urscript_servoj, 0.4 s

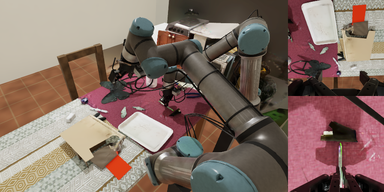R joints 113 -74 122 -138 -90 23, 389 5 26, 0 1 -100, -1 100 1, 8. L joints 73 -126 112 -102 -81 -15, 371 378 415, 46 2 -89, -1 100 2, 88. Camera -199 759 875, 57 -52 -63, -67 -74 0
servoj([1.9699, -1.2954, 2.1261, -2.4011, -1.5696, 0.3955]) # right
rq_move(233) # right
servoj([1.2801, -2.2040, 1.9619, -1.7850, -1.4197, -0.2573]) # left
rq_move(0) # left

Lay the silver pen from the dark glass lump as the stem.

servoj([1.9698, -1.2762, 2.1333, -2.4269, -1.5694, 0.3957]) # right
rq_move(193) # right
